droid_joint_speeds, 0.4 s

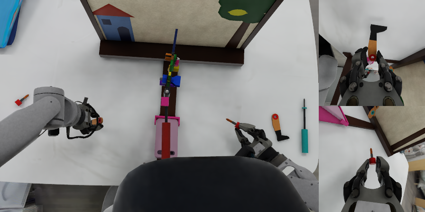R joints -75 -16 13 -100 -76 30 -26, 291 -238 92, 73 60 -33, 65 -47 60, 20. L joints 46 -27 -20 -104 -133 41 44, 306 248 89, -3 -29 -96, 99 9 -6, 23. Camera 193 31 1072, 17 0 -99, 1 -100 0

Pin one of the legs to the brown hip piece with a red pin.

[0.21, -0.26, 0.01, 0.10, -0.51, 0.00, 0.21, 1.00, -0.06, -0.28, -0.08, 0.32, 0.17, 0.25, -0.48, 1.00]
